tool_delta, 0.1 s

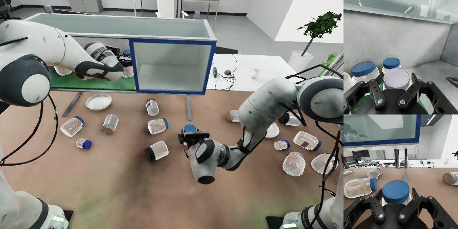R 129 731 607, -7 27 96, 100 -1 8, 88. L -265 471 944, 38 26 89, 92 0 -40, 87. Camera 822, 2 71 71, 100 -3 0

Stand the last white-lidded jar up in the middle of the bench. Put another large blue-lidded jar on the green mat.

R508499499500502500499 L501502500499501499501
